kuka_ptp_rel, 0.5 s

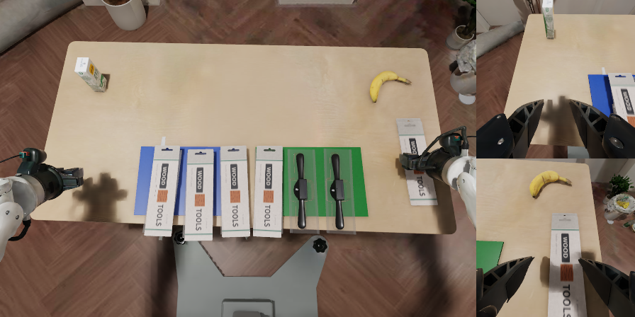R joints -16 -32 -9 -59 90 36 3, 570 -433 59, 51 4 -86, 8 -100 1, 79. L joints 10 -2 6 -96 -101 43 15, 450 470 140, 50 3 -86, 6 -100 0, 42. Camera 293 32 854, 29 3 -96, 7 -100 -1

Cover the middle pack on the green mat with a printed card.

R: PTP_REL {A1 -0.26, A2 -1.53, A3 -0.74, A4 4.50, A5 -1.44, A6 -0.75, A7 3.58}
R: GRIP(79.2)
L: GRIP(42.3)
